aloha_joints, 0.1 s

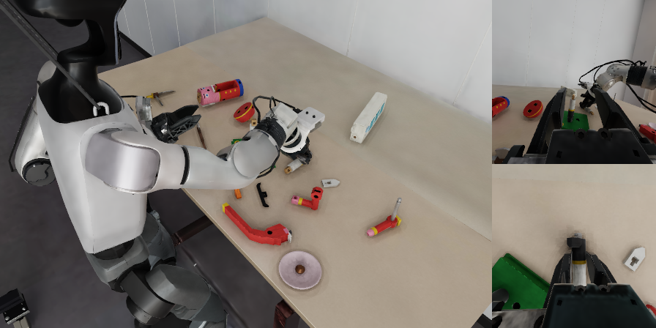R joints -70 -19 29 45 66 59 -31, 418 -70 15, 49 8 -87, 16 -99 1, 21. L joints 30 3 -16 -23 -8 -35 -17, 216 79 142, 87 -28 40, -36 -92 13, 42. Camera -66 -547 624, 40 61 -69, 83 -56 0
[0.520, 0.053, -0.279, -0.401, -0.141, -0.618, -0.305, 0.52, -1.215, -0.324, 0.505, 0.785, 1.149, 1.037, -0.540, 0.26]

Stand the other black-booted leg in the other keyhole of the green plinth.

[0.500, 0.054, -0.280, -0.402, -0.150, -0.601, -0.306, 0.51, -1.217, -0.327, 0.500, 0.779, 1.156, 1.045, -0.546, 0.10]
